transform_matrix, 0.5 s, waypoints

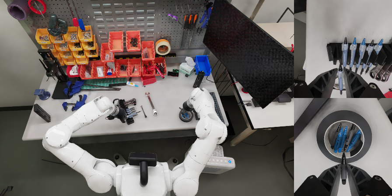R 529 -265 66, 17 17 -97, -82 56 -5, 10. L 441 157 76, 21 -39 -90, 88 47 0, 10. Camera -103 -26 1216, 53 3 -85, 6 -100 0
right matrix: -0.540 -0.824 0.173 0.529 -0.808 0.565 0.165 -0.265 -0.234 -0.051 -0.971 0.066; gripper: 0.010
left matrix: -0.417 0.885 0.208 0.441 0.794 0.466 -0.390 0.157 -0.442 0.003 -0.897 0.076; gripper: 0.010

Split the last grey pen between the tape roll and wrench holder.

right matrix: -0.716 -0.681 0.153 0.518 -0.671 0.732 0.121 -0.285 -0.194 -0.016 -0.981 0.054; gripper: 0.000
left matrix: -0.415 0.885 0.209 0.430 0.791 0.465 -0.397 0.170 -0.448 0.000 -0.894 0.067; gripper: 0.000
